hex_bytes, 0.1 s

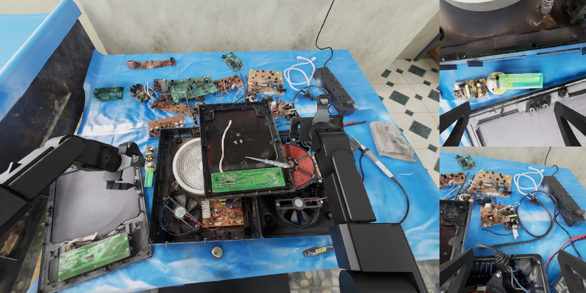R 295 509 392, 9 52 85, 99 -14 -2, 99. L -275 607 256, 35 93 15, -5 18 -98, 99. Base. Camera 673, 0 87 50, 100 0 0

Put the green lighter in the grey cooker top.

8008008008008008000198157EA81D81A7F280101A800800800
